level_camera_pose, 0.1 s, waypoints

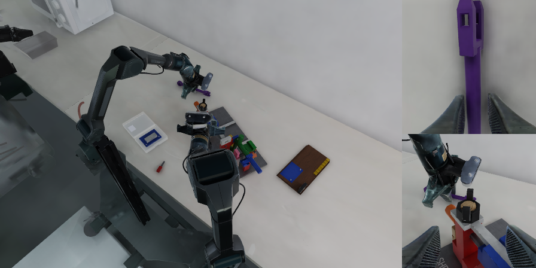R 5 752 616, 8 26 96, 100 -2 -7, 59. L -32 887 902, 16 92 34, -40 38 -83, 23. Camera 907, 0 81 58, 100 0 0
R501688404508526596600498493059 L492722475516592534460538417023

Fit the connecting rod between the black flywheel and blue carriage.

R501688404507527596600498493060 L492722476517592534460538417000
